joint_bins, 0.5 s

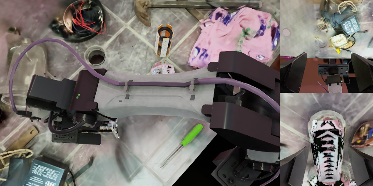R joints 34 112 79 -39 0 -9, 330 -13 30, 24 17 -96, 67 -74 4, 77. L joints 11 84 111 -88 6 10, 271 267 309, 49 -1 -87, -1 -100 1, 87. Camera 151 8 743, 19 -20 -96, -71 -71 0

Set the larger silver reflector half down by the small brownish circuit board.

128 132 120 140 135 132 107 128 128 128 128 128 128 255
